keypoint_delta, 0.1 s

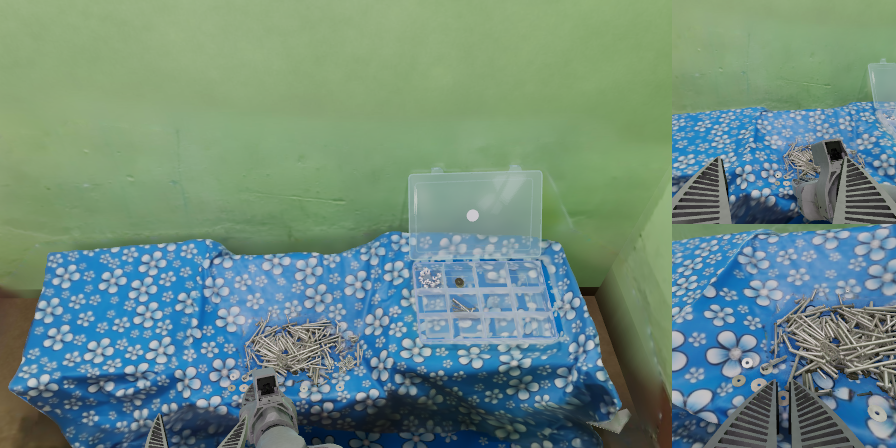R -175 1082 511, -26 68 69, 96 11 26, 11. L -217 838 341, 0 40 92, 100 2 -1, 119. Camera 1098, -1 75 66, 100 2 0

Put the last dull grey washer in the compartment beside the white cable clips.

R501496496505502501495501498
